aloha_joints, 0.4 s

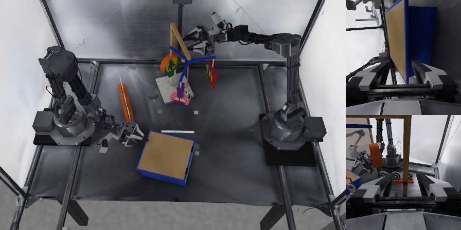R joints -57 24 7 97 78 -125, 297 -32 262, -33 94 1, 94 33 4, 50. L joints -18 4 73 1 -58 91, -106 138 91, -29 -89 -34, 11 32 -94, 46. Camera -742 4 1206, 57 1 -82, 3 -100 0
[-0.307, 0.078, 1.281, 0.021, -1.018, 1.584, 0.80, -0.994, 0.412, 0.128, 1.700, 1.361, -2.176, 0.87]

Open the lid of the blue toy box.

[-0.315, -0.143, 1.213, 0.026, -0.675, 1.568, 0.81, -0.994, 0.412, 0.128, 1.700, 1.361, -2.176, 0.89]
